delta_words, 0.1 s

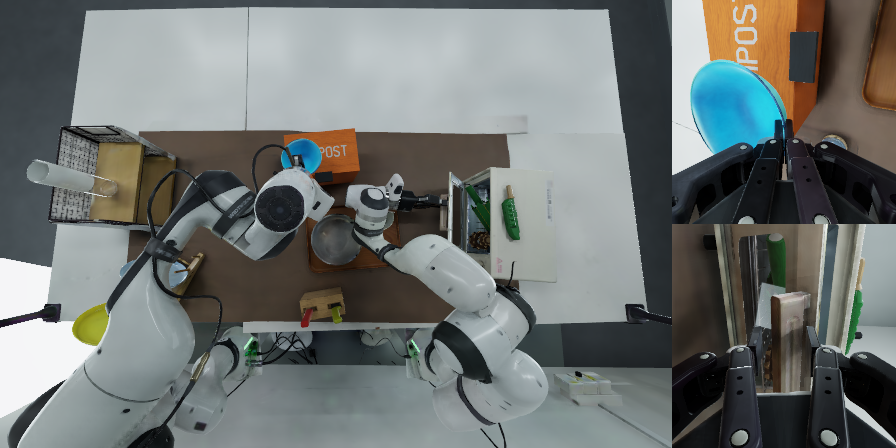R 377 748 143, 99 10 -7, 10 -100 0, 36. L -98 608 200, -5 90 43, 11 44 -89, 4. Camera 874, 0 100 9, 100 0 0

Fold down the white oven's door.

R right 7 up 17 near 5 tipaway 1 tipleft 3 open 33 L right 0 close 4
